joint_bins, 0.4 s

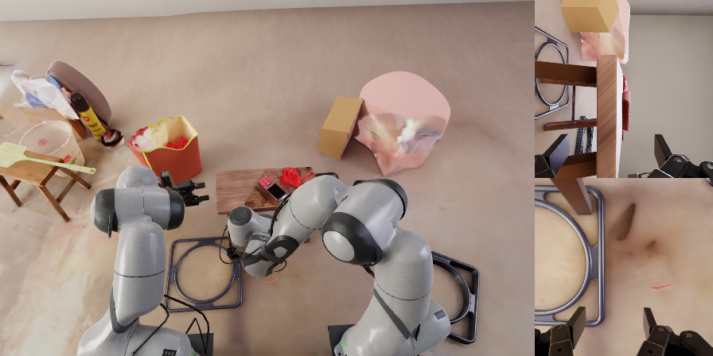R joints 18 27 26 -135 -27 155 65, 329 62 190, -2 -1 -100, 1 -100 1, 63. L joints -9 54 31 -106 -98 67 63, 581 212 300, 15 -99 0, 1 0 100, 88. Camera -93 6 1365, 56 -3 -83, -6 -100 0

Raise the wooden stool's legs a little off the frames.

148 156 110 148 117 137 139 183 122 125 119 127 122 140 127 255
